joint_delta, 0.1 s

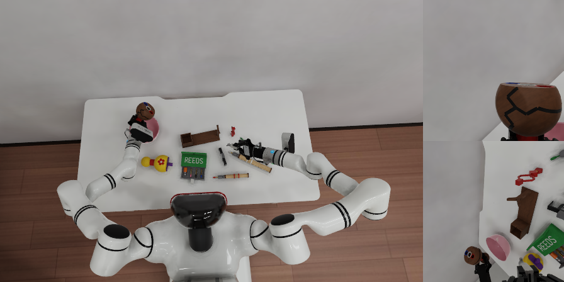R joints 22 46 -149 -103 7 -24 178, 338 -154 253, 41 74 -53, -67 -14 -73, 11. L joints -32 -82 150 83 23 -43 -65, 531 280 161, 87 2 -49, -33 -70 -63, 30. Camera 42 -31 1300, 30 -2 -95, -6 -100 0

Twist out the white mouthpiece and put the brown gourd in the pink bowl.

R500500500500500500500489 L434530600503488465651470
